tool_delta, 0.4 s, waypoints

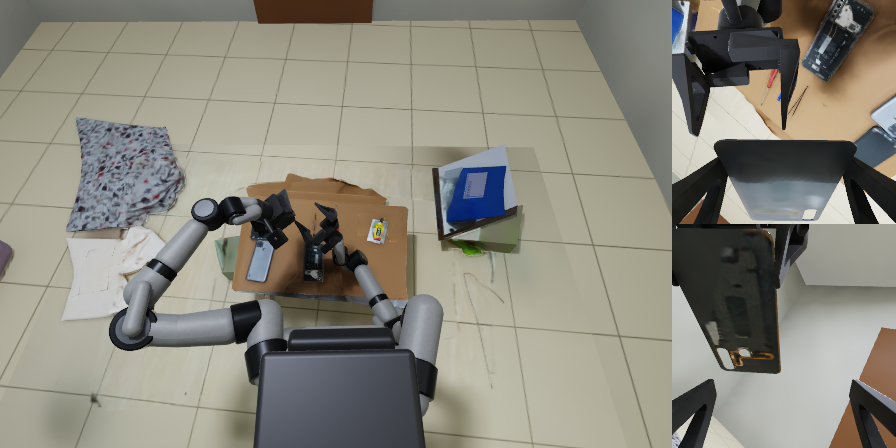R -113 951 568, -66 -66 35, 74 -52 42, 85. L -178 897 518, 40 88 25, -79 47 -39, 71. Camera 1226, -2 87 49, 100 2 0

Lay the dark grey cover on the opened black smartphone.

R502522436543484482503 L518522560490495514490
